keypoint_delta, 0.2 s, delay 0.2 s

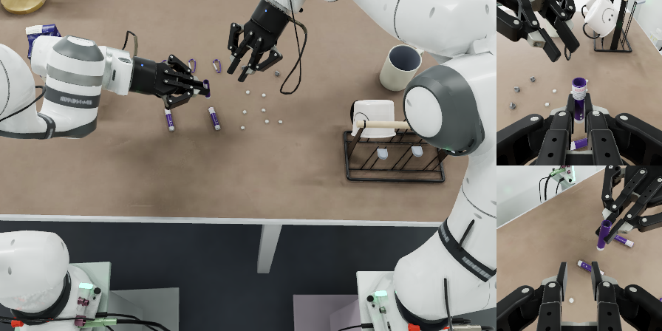R -15 840 597, -52 62 -59, -74 1 67, 29. L -93 864 570, 91 41 4, 5 0 -100, 12. Camera 998, 1 91 40, 100 -1 0

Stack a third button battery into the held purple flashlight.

R564549480512508502515508491 L500500500499500512500500488
